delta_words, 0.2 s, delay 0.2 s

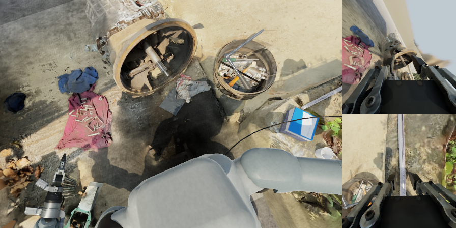R 793 939 302, 36 92 18, 45 0 -89, 35. L -470 943 -5, 12 6 99, 45 -89 0, 46. Camera 1343, 0 98 19, 100 0 0

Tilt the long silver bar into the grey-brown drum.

R right 3 down 3 cw 1 close 35 L right 0 open 1
